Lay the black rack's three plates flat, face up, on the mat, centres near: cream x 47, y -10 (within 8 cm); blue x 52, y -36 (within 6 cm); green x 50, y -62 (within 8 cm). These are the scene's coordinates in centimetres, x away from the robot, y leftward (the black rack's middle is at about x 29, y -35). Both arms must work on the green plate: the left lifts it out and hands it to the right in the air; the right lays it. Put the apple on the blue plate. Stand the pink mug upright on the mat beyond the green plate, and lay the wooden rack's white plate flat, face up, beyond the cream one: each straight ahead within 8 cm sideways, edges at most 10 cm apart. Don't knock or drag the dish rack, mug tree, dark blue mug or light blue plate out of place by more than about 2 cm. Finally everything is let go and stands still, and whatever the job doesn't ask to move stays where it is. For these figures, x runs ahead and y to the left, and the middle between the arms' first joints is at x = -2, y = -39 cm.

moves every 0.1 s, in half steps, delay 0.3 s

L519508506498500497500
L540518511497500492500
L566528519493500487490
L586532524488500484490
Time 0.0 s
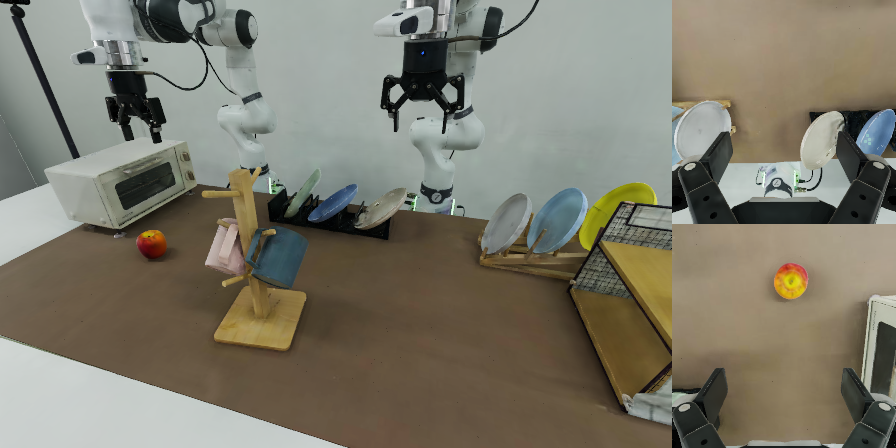C530 R381556445500600494406502534088e408489566 L543541407507600506407505535088e590491509

L594532528487502482491
L601532533486502481493
L603534537484504482493
L603536537484504482493
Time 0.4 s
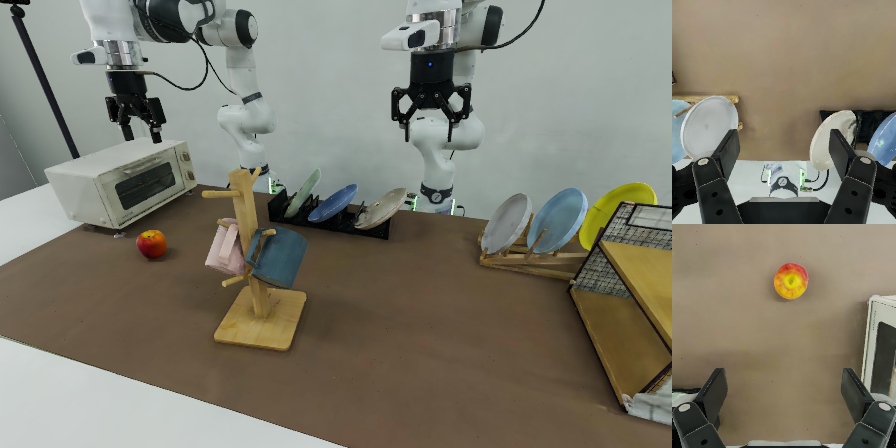C530 R381556445500600494406502534088e408489566 L552546408513599505407511534078e592490513

L603538537484504482493
L603538537486504481493
L602538535486504481493
L602538535486504481493
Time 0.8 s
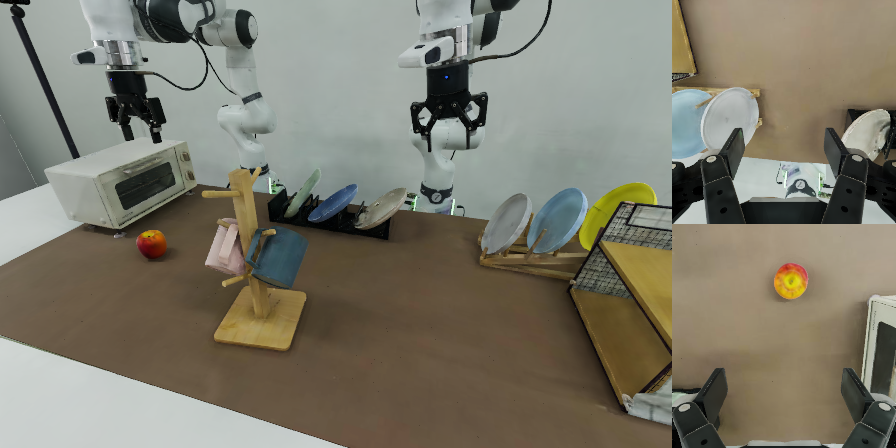C530 R381556445500600494406502534088e408489566 L565551412522598500408521533071e594488523

L602538535486504481493
L599536534486504481493
L599536534486504481491
L599536534486504481493
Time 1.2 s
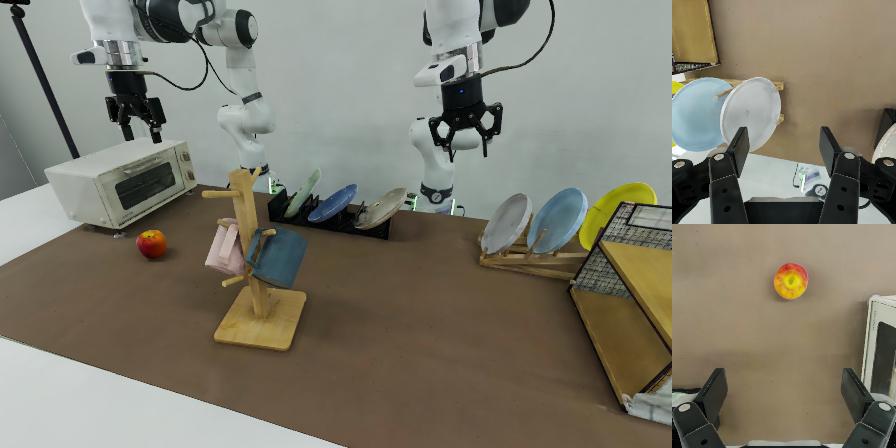C530 R381556445500600494406502534088e408489566 L578557416531595496410531531059e597488532

L598536533484504482495
L598536533484504482493
L598536533484504482493
L596534534484504482495
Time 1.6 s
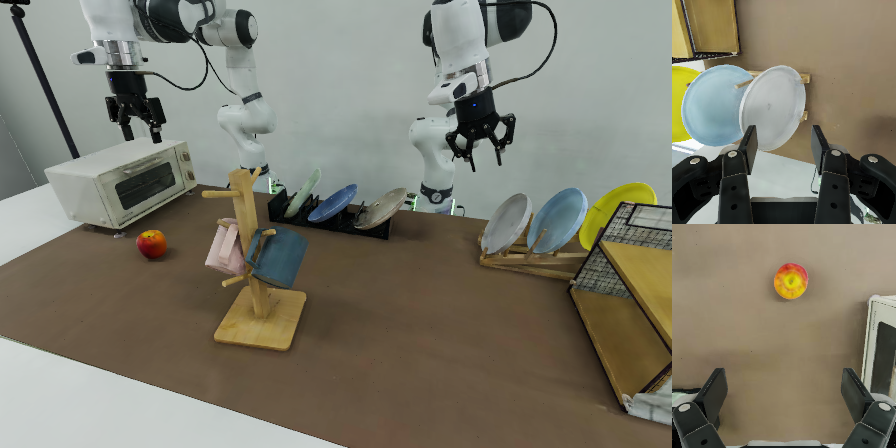C530 R381556445500600494406502534088e408489566 L592563420540591492414540530050e598488541

L587536528487502485496
L575536522488502487500
L563532516490500490500
L553528511489500491500
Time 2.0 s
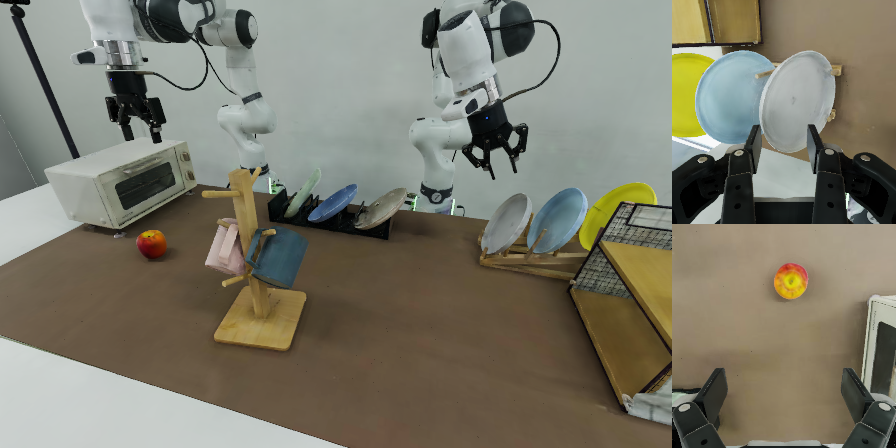C530 R381556445500600494406502534088e408489566 L605569424547587487418549529042e599490548

L542522507490500493500
L532514504491500494500
L526512501492500496500
L522510499493500497500
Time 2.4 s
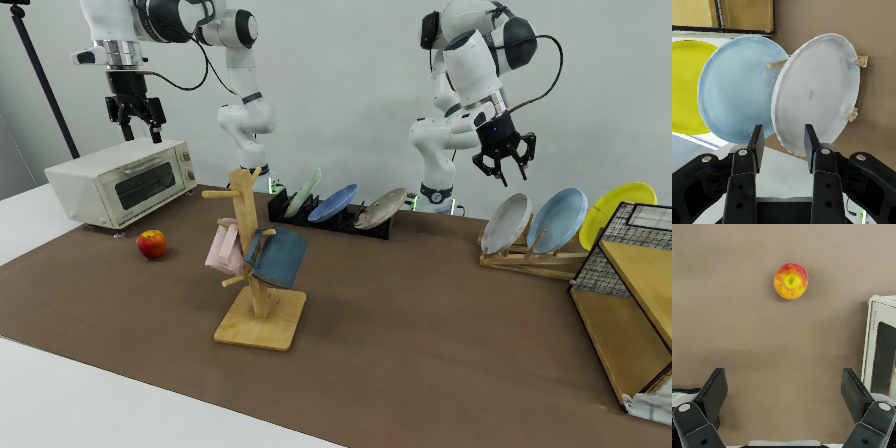C530 R381556445500600494406502534088e408489566 L613574426551585485420553528038e599491551

L522510496493500497500
L521510495493500497500
L521512495493500497500
L518512494493500497500
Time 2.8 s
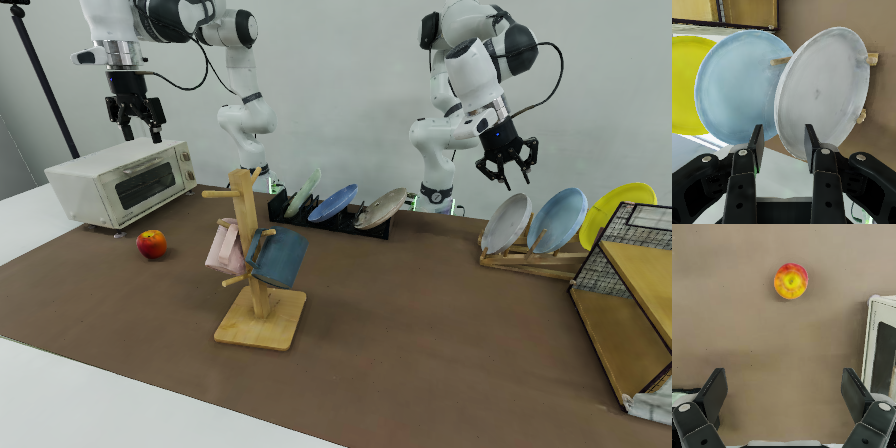C530 R381556445500600494406502534088e408489566 L615576427552584485420554528038e599491552

L515508494
L511504495
L508500494
L508498494
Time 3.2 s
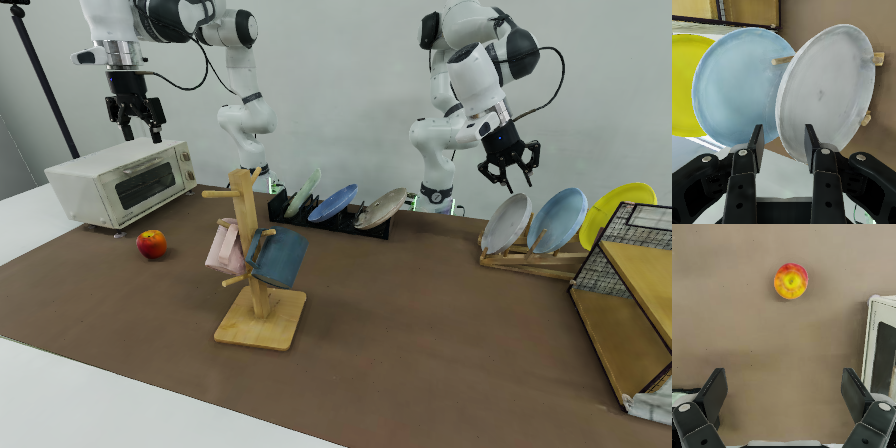C530 R381556445500600494406502534088e408489566 L617578427552584484421554527038e599491552

L508498497
L506498498
hold
hold
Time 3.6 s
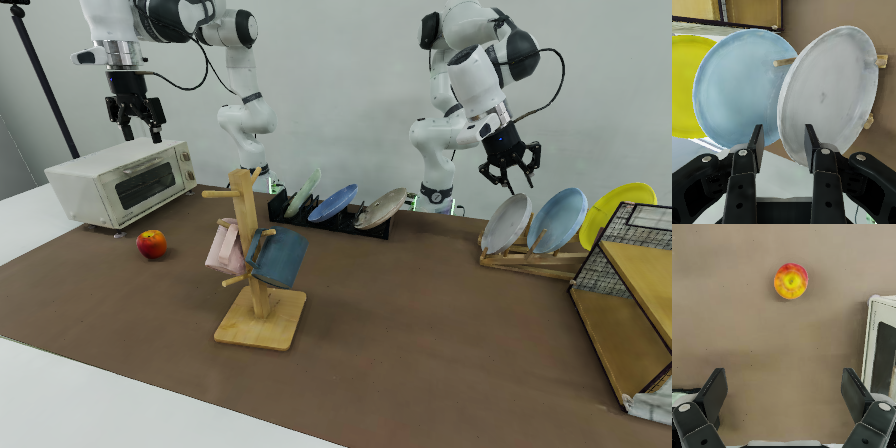C530 R381556445500600494406502534088e408489566 L618578426553583483421555526038e599491552

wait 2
L509510499
L516524498
L522532496
L523538494
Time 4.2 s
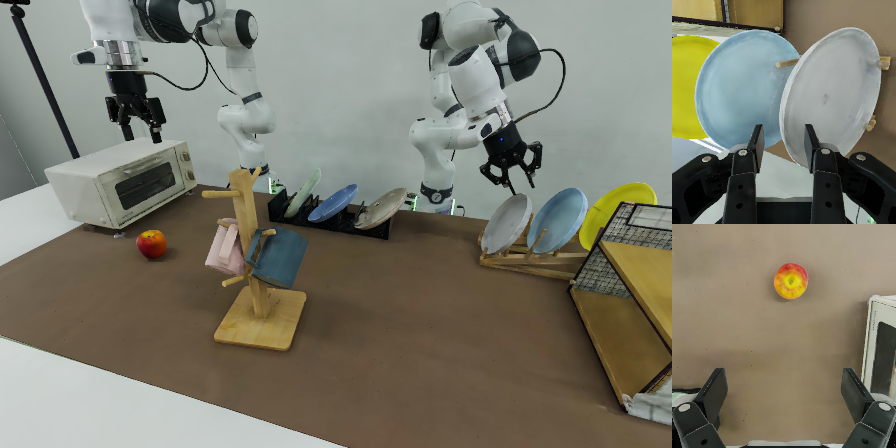C530 R381556445500600494406502534088e408489566 L618578426553583482421556526038e599491552

L519534492503500500495
L515532489503500500495
L510526490503500500490
L507520490503500500494
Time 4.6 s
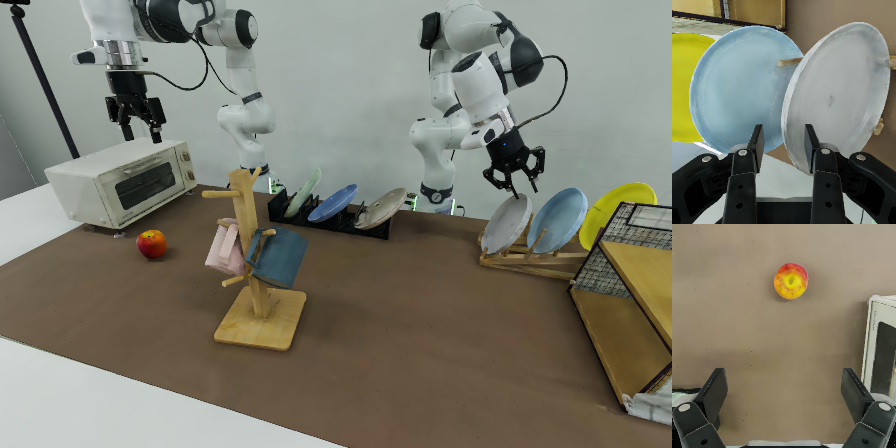C530 R381556445500600494406502534088e408489566 L622582426553583482421556526037e598491551

L504516492501500502489
L501512492500500500494
L501510492500500500475
L501508494502500499480
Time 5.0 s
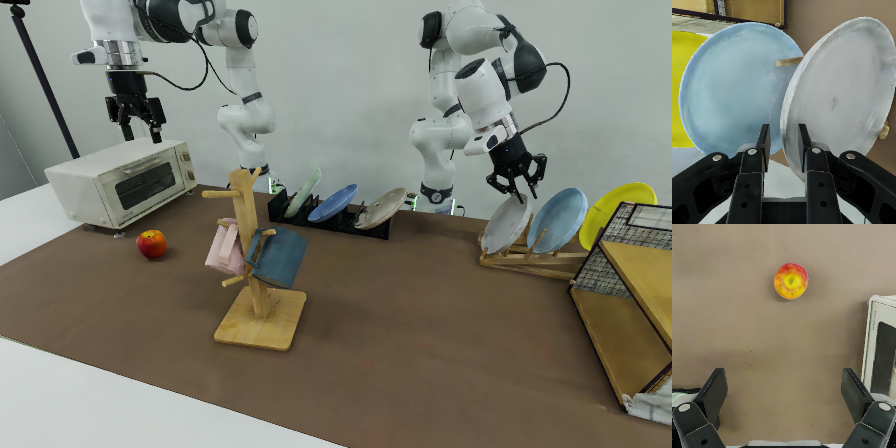C530 R381556445500600494406502534088e408489566 L623585425553583482421556526025e598490550

L501506494503498500482
L501506494503498500492
L501506494503498500493
L501506494503498500493
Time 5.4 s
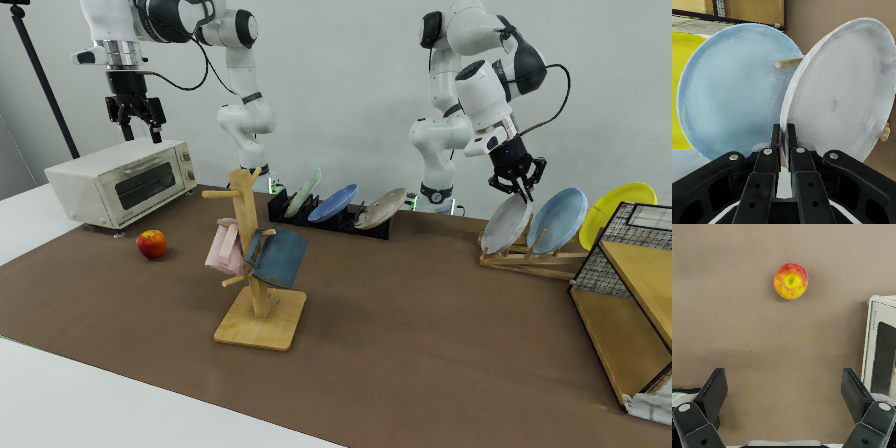C530 R381556445500600494406502534088e408489566 L623585425553583481421556526007e598490550

L501506494503498500493
L501506494
L500506493
L500506493
L499506496
L502486496
L506464495
L508436494
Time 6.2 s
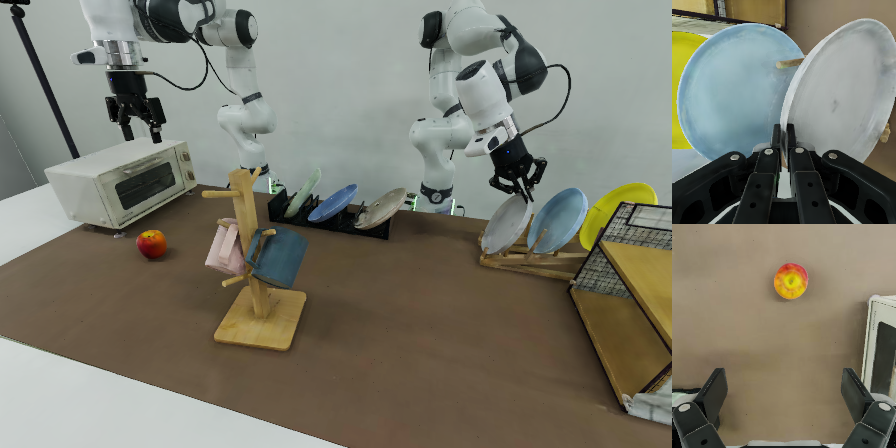C530 R381556445500600494406502534088e408489566 L623585425553583482421556526007e598490549

L511410495
L499382496
L487364499
L476376505505502504494
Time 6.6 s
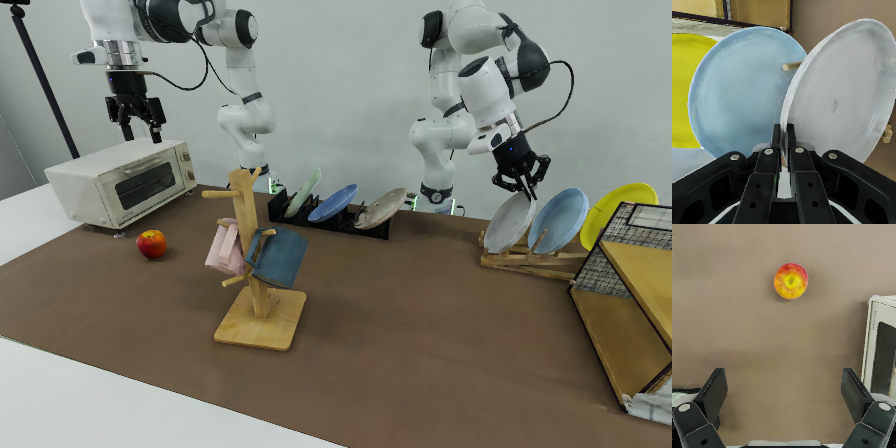C530 R381556445500600494406502534088e408489566 L625581423553582481421557524007e599490550

L469396508505504504494
L468434513507504503494
L472464516507504503494
L476482518508504504494
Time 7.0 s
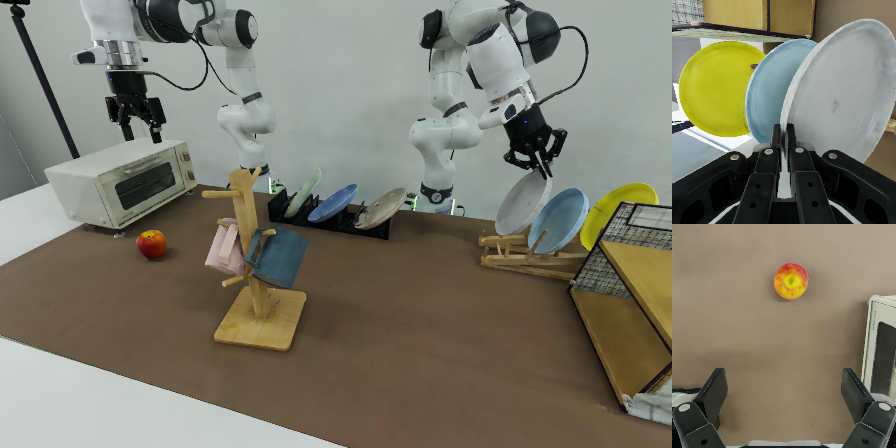C530 R381556445500600494406502534088e408489566 L626564420554582481421557523007e599491551

L478490518508504504494
L478490518508502504494
L478490518508502504494
L478490518508502504494
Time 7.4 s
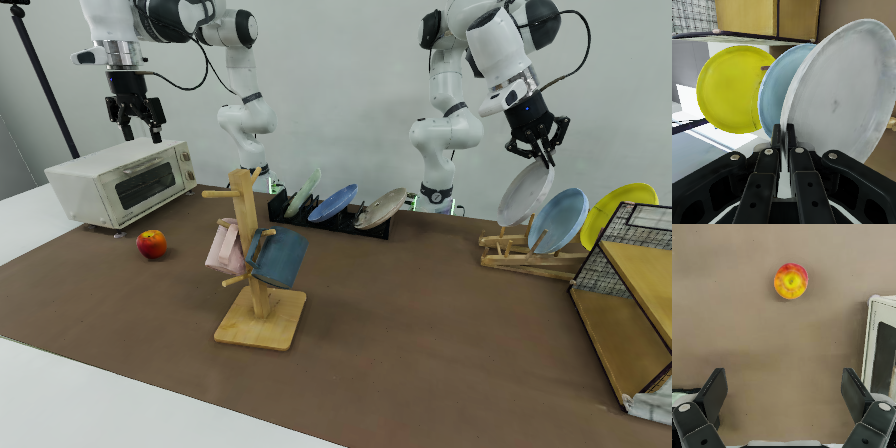C530 R381556445500600494406502534088e408489566 L625560420554582480422558524007e599491552

L480490517508502504494
L480488517508504504494
L479488515508504504494
L479488515508504504494
L479488515505502504494
L479488515505502504494
L464500501508502511494
L451510486510502517494
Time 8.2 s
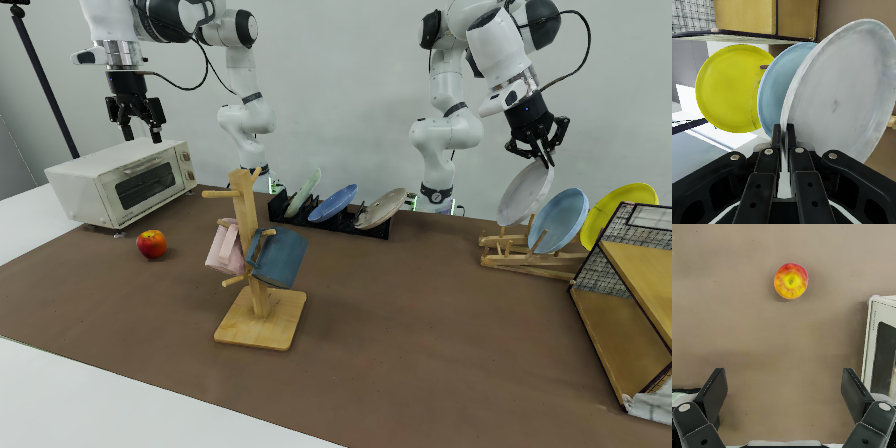C530 R381556445500600494406502534088e408489566 L625561420554582481422558524007e599491551

L435524468513504525494
L425534451517504530494
L422542440516504533494
L421544431517504534494
L420544427516506535494
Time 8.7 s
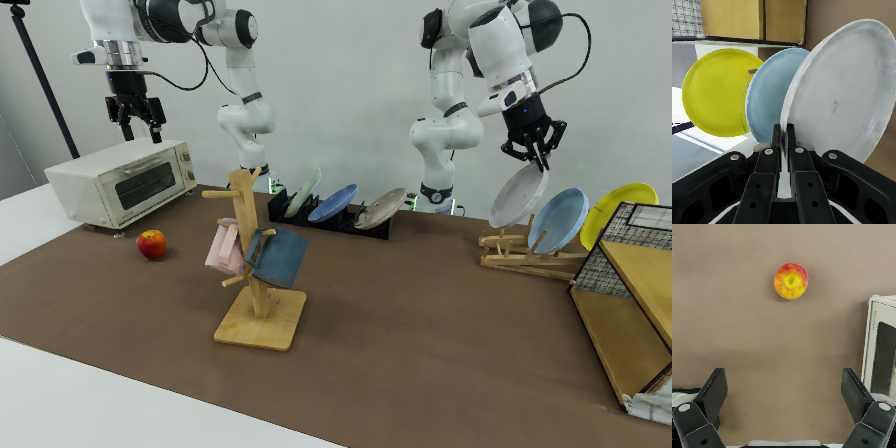C530 R381556445500600494406502534088e408489566 L620564418548586483417550525007e599490547

L420542424514506537494
L418540424514506537494
L418538424513506535494
L415538423511506536494
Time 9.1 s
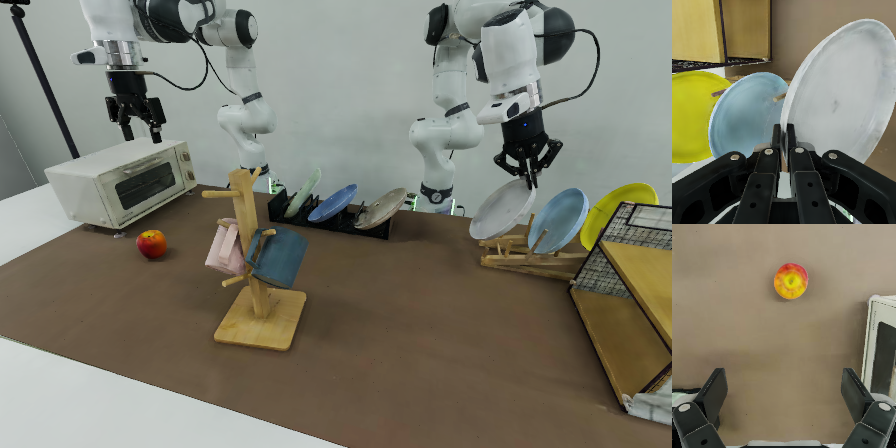C530 R381556445500600494406502534088e408489566 L611572409534593489411536527007e600488534

L433522442510506527494
L433522442508508529494
L429522440508508529494
L420526434509508533494
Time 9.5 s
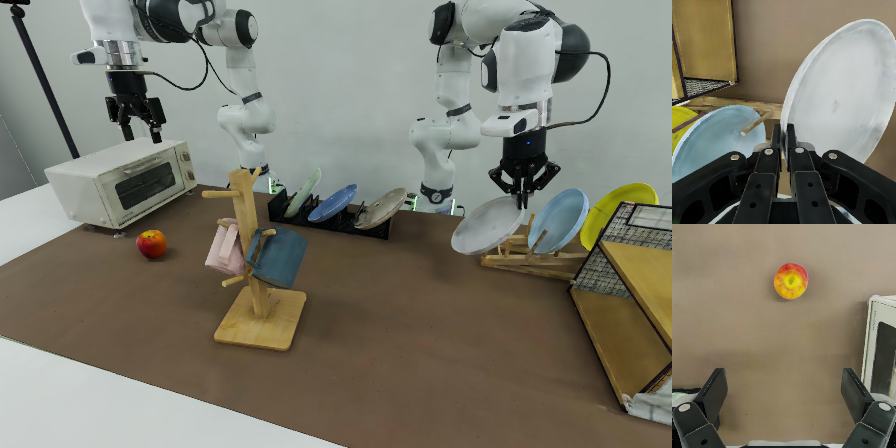C530 R381556445500600494406502534088e408489566 L602580400520598495406521528007e599488521

L417532429510506535494
L413536425511506536494
L412538423511506536494
L412536423510508537494
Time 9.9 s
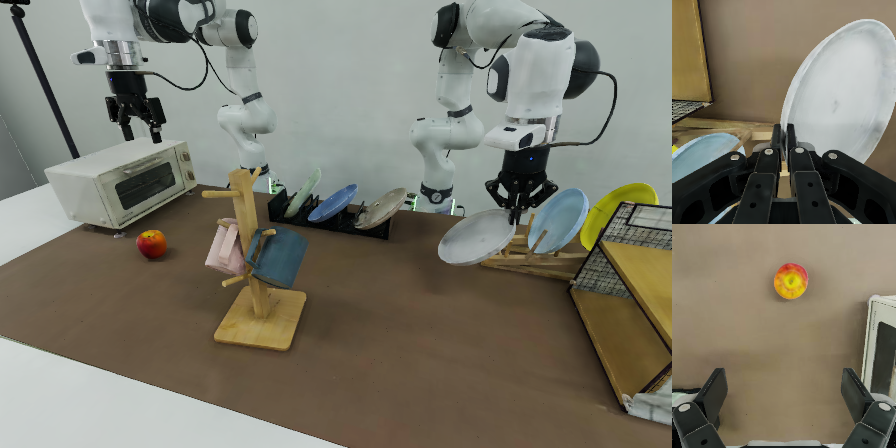C530 R381556445500600494406502534088e408489566 L595585392507600498405507529007e599490510

L413534425511508536494
L414530426511508536494
L416528428513508538494
L415526431513508538494
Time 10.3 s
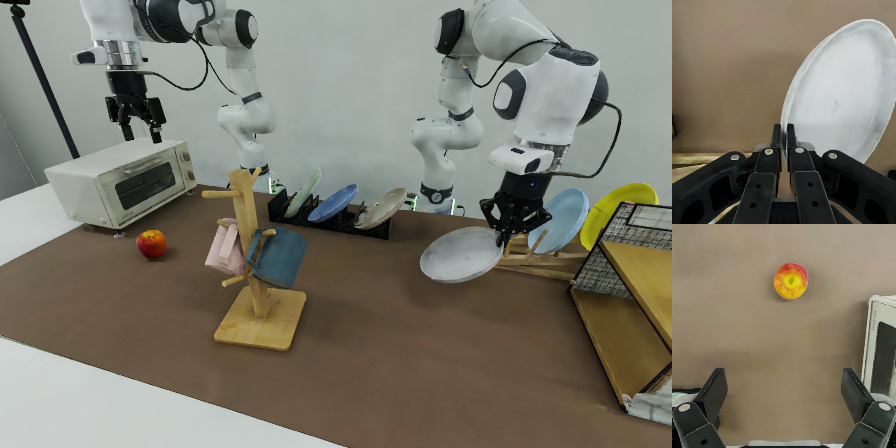C530 R381556445500600494406502534088e408489566 L586593382492600503405491528007e598495497

L414524432514508539494
L429510450510508530494
L426508450511508532494
L422508448510508535494
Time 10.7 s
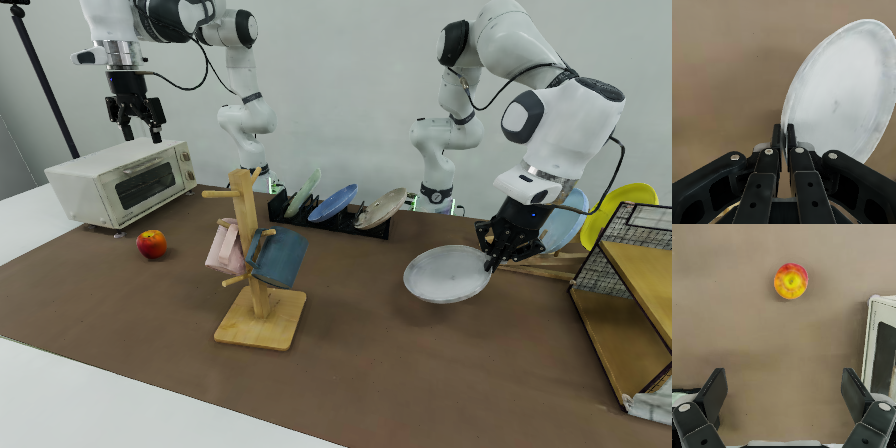C530 R381556445500600494406502534088e408489566 L577601373477597507407476527007e597502484

L413510442511510539494
L413522437511510539494
L414534436510510537494
L417538437510508537494
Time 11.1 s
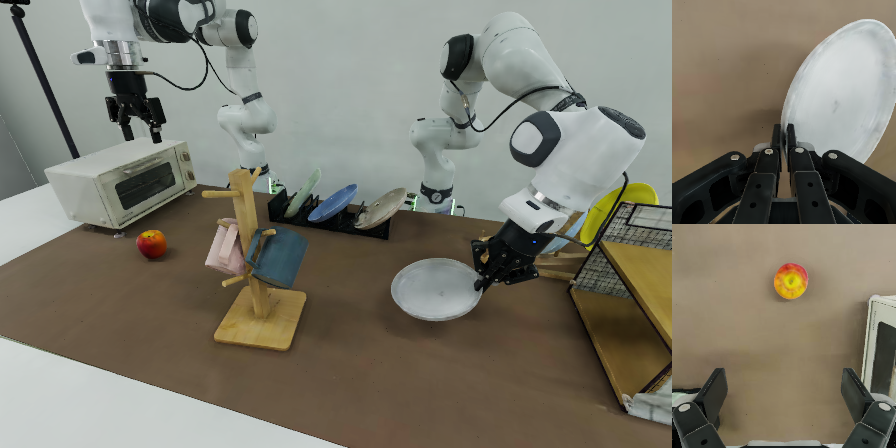C530 R381556445500600494406502534088e408489566 L570607365466593511410465526007e598511473

L429542450506508533494
L441536463504508526494
L451526476502508523494
L455512483501508519494
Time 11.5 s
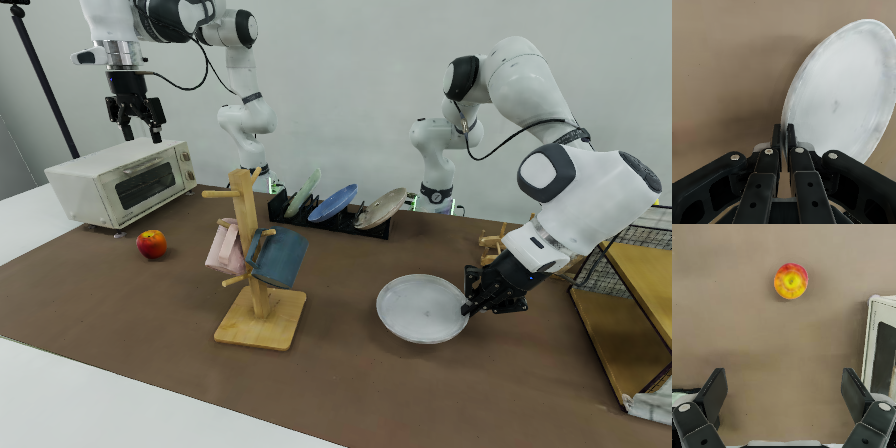C530 R381556445500600494406502534088e408489566 L563617358455588515415453524007e599522463

L459500488500508517494
L460488489499508516494
L463484493499508516494
L465484496498508514494
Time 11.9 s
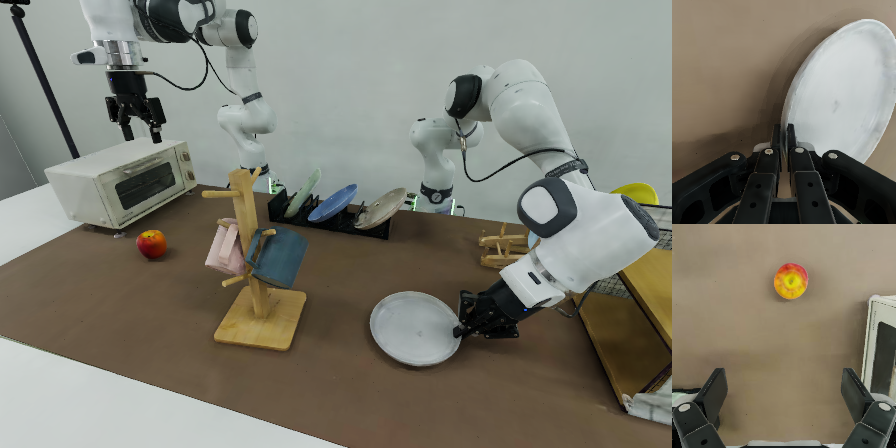C530 R381556445500600494406502534088e408489566 L561626355452586517417449523007e599530458

L467488499499508513494
L467490499499506513494
L467494499499506513494
L468496501499506513494
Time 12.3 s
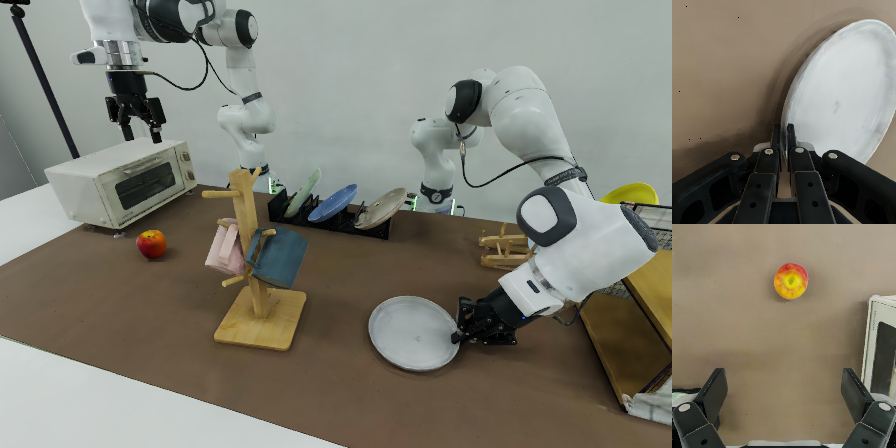C530 R381556445500600494406502534088e408489566 L560628354451585517418448524007e599533457

L468496501498506511494
L468496501498508511494
L468494501498508511494
L468494501498506511494
